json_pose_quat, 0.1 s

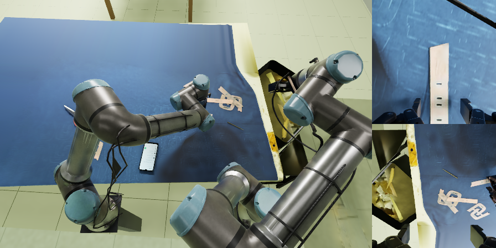R 375 -407 419, 46 1 -89, 0 100 2, 88. L 498 -109 20, -1 1 -100, 97 24 -1, 61. Camera -120 -37 1059, 49 0 -87, -1 -100 0
{"right": {"position": [0.375, -0.407, 0.419], "rotation": [0.238, 0.003, 0.971, 0.008], "gripper": 0.088}, "left": {"position": [0.498, -0.109, 0.020], "rotation": [0.005, -0.618, -0.786, 0.000], "gripper": 0.061}}

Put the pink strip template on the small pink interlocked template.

{"left": {"position": [0.497, -0.110, 0.011], "gripper": 0.053}}
